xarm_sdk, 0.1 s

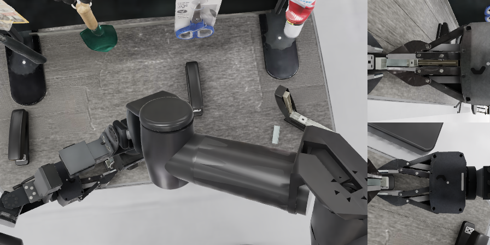R 403 111 56, -11 34 -94, 94 33 0, 11. L 395 135 19, 30 -85 -43, -94 -33 -1, 29. Camera 291 -15 942, 19 -2 -98, -13 -99 0
right.set_servo_cartesian([403.3, 110.6, 56.5, 179.8, -20.7, 109.3])
right.set_gripper_position(90)
left.set_servo_cartesian([395.4, 135.1, 19.3, -179.1, -64.7, -71.3])
left.set_gripper_position(230)

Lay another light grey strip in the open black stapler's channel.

right.set_servo_cartesian([403.4, 110.4, 56.2, 179.8, -20.7, 109.2])
right.set_gripper_position(210)
left.set_servo_cartesian([395.4, 135.1, 19.3, -179.3, -64.7, -71.2])
left.set_gripper_position(0)
